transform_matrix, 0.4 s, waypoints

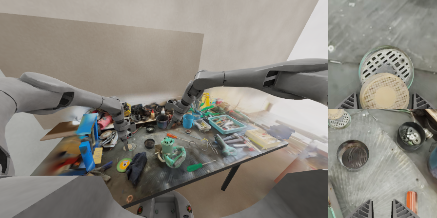R 337 -27 199, 26 34 -90, 93 -34 14, 23. L 315 306 24, 1 -2 -100, -92 -39 0, 68. Base. Camera -228 27 631, 89 -2 -45, -2 -100 1
right matrix: 0.262 0.929 0.260 0.337 0.876 -0.342 0.339 -0.027 0.404 0.139 -0.904 0.199; gripper: 0.023
left matrix: 0.387 -0.922 0.013 0.315 -0.922 -0.387 -0.020 0.306 0.023 -0.004 -1.000 0.024; gripper: 0.068
base: 0.000 0.000 0.000

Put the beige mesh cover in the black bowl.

right matrix: 0.263 0.929 0.259 0.337 0.876 -0.343 0.339 -0.027 0.404 0.138 -0.904 0.199; gripper: 0.024
left matrix: 0.389 -0.921 0.012 0.315 -0.921 -0.389 -0.017 0.307 0.020 -0.005 -1.000 0.019; gripper: 0.069
